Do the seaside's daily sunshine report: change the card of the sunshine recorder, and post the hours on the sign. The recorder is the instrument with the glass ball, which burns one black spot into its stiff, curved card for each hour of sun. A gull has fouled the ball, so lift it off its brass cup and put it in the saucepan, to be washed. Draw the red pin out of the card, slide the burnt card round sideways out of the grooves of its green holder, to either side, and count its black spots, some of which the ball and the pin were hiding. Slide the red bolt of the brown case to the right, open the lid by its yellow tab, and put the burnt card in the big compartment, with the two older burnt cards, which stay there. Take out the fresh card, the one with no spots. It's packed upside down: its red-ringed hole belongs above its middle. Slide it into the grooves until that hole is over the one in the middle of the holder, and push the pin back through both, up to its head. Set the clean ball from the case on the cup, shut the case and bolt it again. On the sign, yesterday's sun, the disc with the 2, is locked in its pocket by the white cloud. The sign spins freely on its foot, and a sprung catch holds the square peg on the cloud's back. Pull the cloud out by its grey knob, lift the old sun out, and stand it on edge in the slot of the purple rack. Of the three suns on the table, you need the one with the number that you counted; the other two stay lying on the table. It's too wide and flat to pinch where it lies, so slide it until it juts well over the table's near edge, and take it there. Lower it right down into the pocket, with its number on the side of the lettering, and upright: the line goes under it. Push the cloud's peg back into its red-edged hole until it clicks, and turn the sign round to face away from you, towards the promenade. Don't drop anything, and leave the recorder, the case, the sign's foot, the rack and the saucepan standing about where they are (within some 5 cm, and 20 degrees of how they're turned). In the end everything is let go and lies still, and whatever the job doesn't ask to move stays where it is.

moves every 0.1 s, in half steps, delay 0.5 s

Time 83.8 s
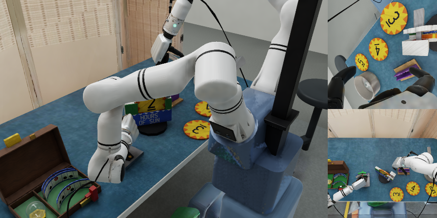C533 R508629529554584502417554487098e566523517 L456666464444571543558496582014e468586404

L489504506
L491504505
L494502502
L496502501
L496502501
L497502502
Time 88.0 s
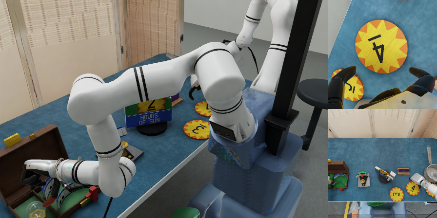C533 R545673549528596495404529505099e590551540 L410666395468594485430487570068e463572377

L498512497
L492524496
L491534495
L489538493
L492536493
L493532495
L497518500500502500460
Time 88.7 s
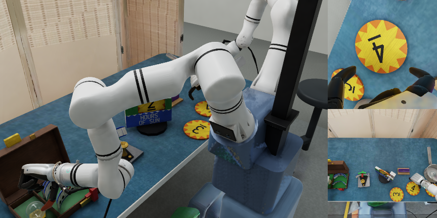C533 R545673549528596495404529505099e590551540 L409669394469594484428488568068e463574377

L500506500500502500460
L501500502500502500460
L501500502500500500460
L501500502500500500460
L500500500500500500460
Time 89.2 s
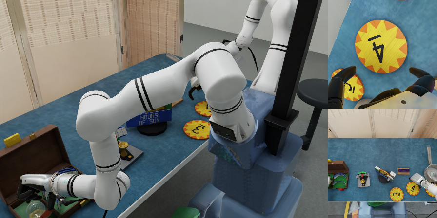C533 R545673549528596495404529505099e590551540 L406677393469594484428488568060e465581377

hold
hold
hold
hold
R502518499 L500480500
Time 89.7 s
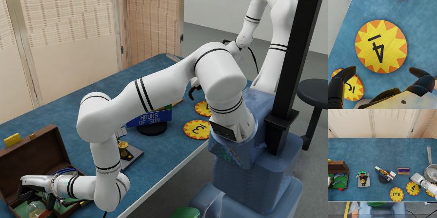C533 R545673549528596495404529505099e590551540 L406677393469594484428488569053e465581377

R504534499 L500462500
R512540496 L497442502500504500490
R515538496 L497432505501506502490
R527522492 L518440529503518495490
R537508486 L541450554507530489490
R551502480 L566462580507538487490
R561502477 L578468591509540485490
R568504474 L584472602510542484490
R572506471 L581472599507540487490
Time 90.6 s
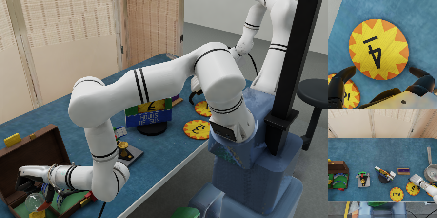C533 R546680549528596495404528505099e591557541 L408668394471595486431489571053e463571376

R573508470 L584474599507538489490
R573508470 L587474602507538489490e499474521
R561508474 L587474602508536491490e502476524
R549508479 L584472605508536491490
R540508483 L583476608507536492490
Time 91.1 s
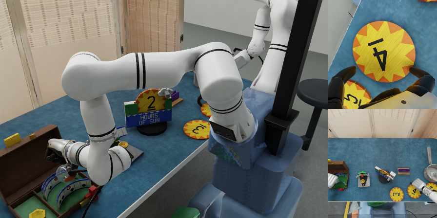C533 R556680545526597496404526505099e597558541 L427660415482598502457490590053e462559379

R539508484 L580478607506534495490
R524494491498498494500 L568496592506528495490
R509482495498498494500 L554510577505524496490
R500462500 L526530543502514499490
R497448502 L511540520500506500490
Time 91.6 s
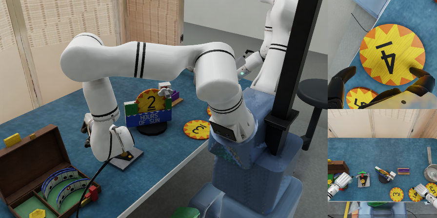C533 R566680540526597496404526505099e603558541 L449654441494599512486487598053e462554386

R501466502 L501544502
R504490502 L500540500
R506500498 L498530501
R504500499 L500520503
R504500499 L498508504
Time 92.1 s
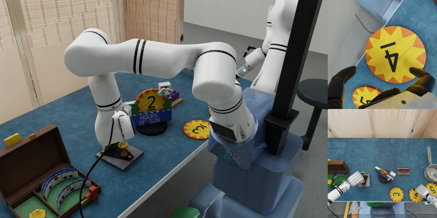C533 R568675539528596495404528504099e604553541 L462656459500599516505484599053e462556396

R506502498
R504500499 L497500500500500500526
L498500501500500500526
L500500500501500502520
L499500498501500502506
